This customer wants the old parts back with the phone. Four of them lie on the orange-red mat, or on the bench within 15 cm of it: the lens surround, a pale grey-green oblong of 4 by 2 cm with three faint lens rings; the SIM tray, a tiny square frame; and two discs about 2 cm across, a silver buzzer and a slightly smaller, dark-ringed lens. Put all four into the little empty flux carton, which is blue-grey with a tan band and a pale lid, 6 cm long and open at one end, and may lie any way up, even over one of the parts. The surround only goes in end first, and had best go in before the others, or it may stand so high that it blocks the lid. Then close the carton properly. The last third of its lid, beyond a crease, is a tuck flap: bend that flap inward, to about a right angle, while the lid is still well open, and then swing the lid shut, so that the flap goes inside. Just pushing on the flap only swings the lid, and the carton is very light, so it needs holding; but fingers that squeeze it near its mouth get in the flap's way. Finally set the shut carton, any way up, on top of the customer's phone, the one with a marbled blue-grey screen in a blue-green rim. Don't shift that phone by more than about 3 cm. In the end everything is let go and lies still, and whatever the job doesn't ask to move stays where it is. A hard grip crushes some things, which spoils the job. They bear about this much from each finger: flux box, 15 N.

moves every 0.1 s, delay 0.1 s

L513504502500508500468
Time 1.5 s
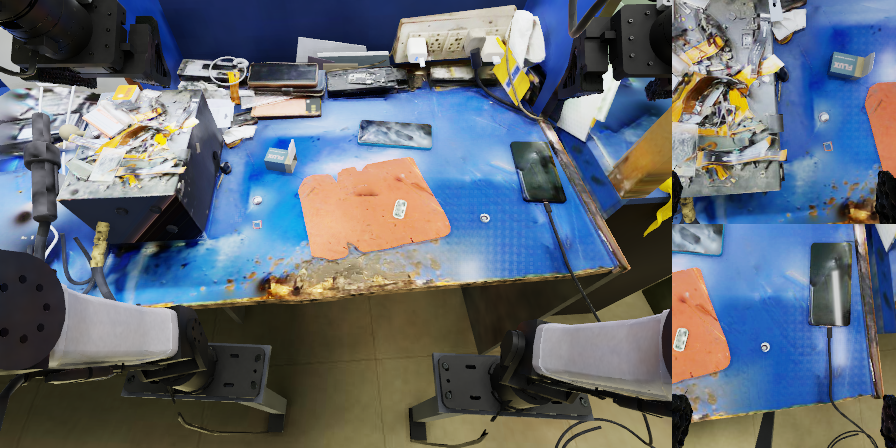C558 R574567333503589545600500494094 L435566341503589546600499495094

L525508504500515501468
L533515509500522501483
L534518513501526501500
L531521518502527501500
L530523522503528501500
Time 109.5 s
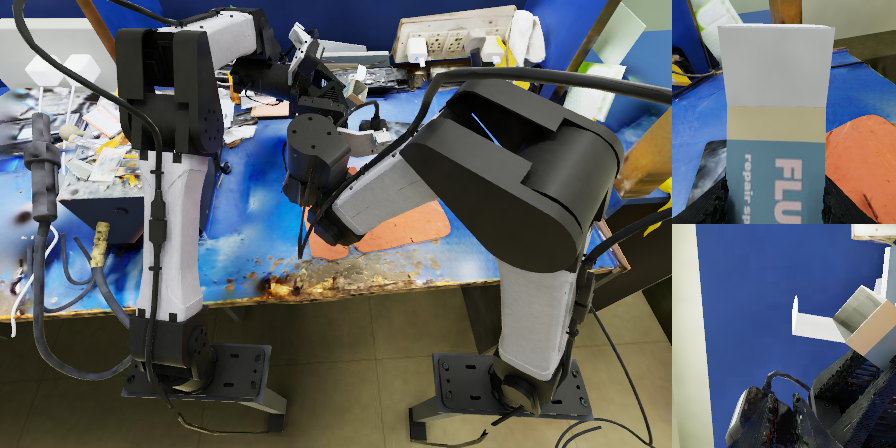C558 R498586366523488597496599513010 L503605378595523481479508403037

R499498500
hold
hold
hold
hold
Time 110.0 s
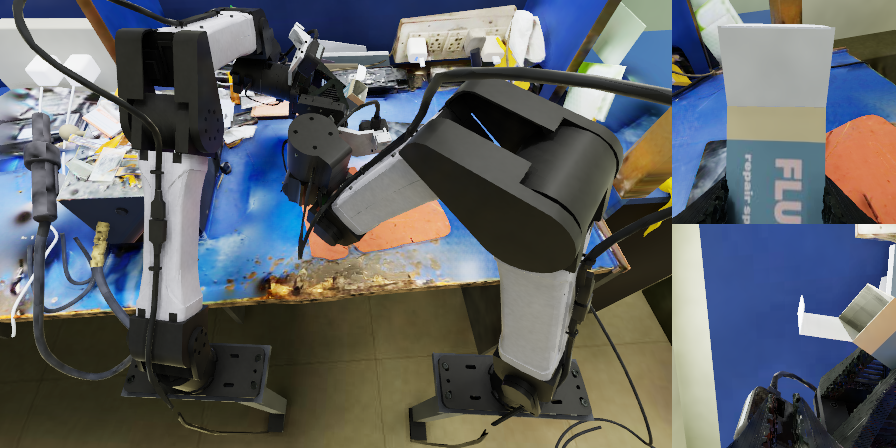C558 R498585366523487597495599514010 L503605378595523481479508403037

hold
R502499512
R505497523
R507497532
R510499538
R510506525497498498500
R508510511496497498500
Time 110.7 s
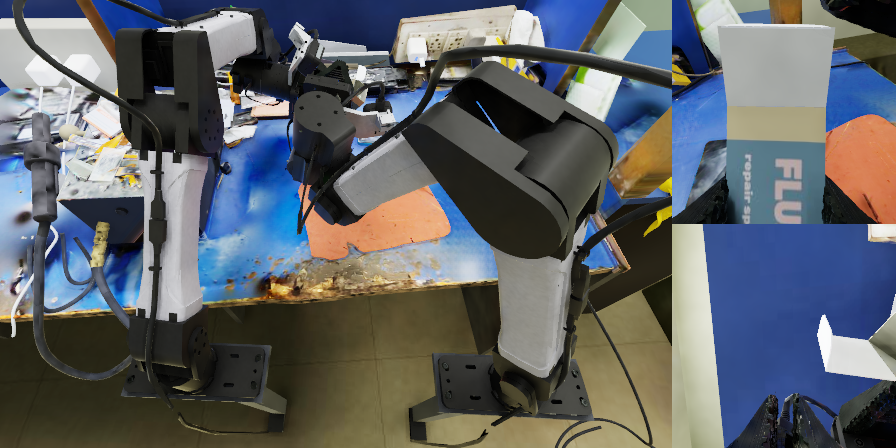C558 R501582375525485596494598517010 L503605378595523481479508403037

R508510501496496498500
R512507498497497498500
R517505497497498499500
R520499497
R521498496
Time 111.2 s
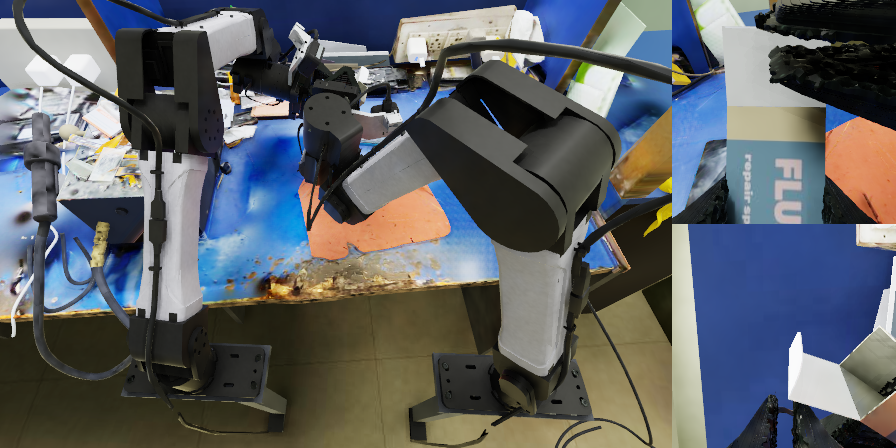C558 R504587375523488597498599513010 L503605378595523481479508403037

R521499496501498503500
R516499497501498503500
R514498497502499504500
R511495497503499505500
R511497497503499505500
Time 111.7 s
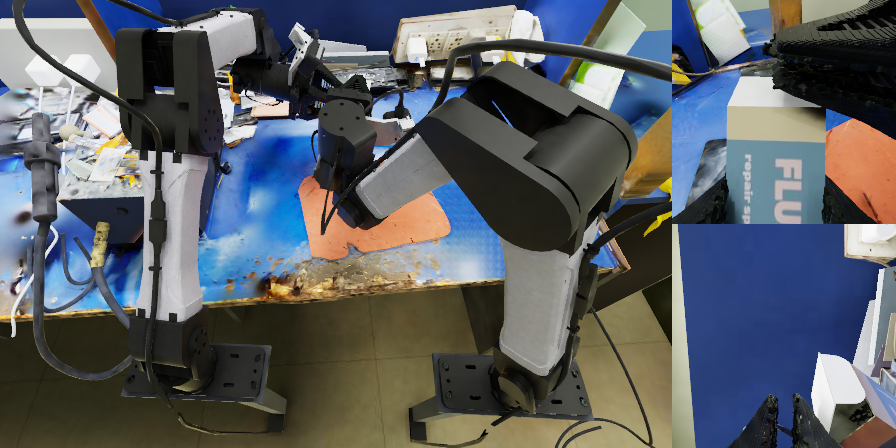C558 R508590375522490597499599511010 L503605378595524481479508403037

R511498498503499504500
R511501498502499504500
R510502498502499503500
R509503498501499503500
R508505499501499503500
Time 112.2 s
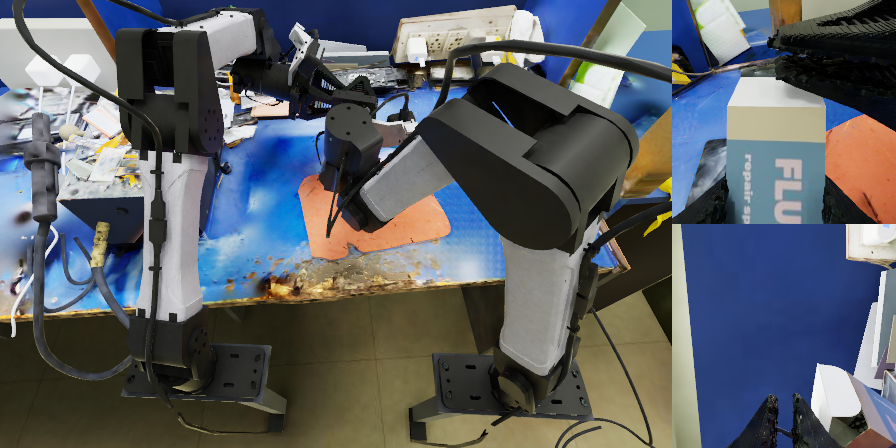C558 R509590374522488597497599513010 L503605378595524481479508403037

R507507500
R507507500
R506508500
R506507499
R506507499
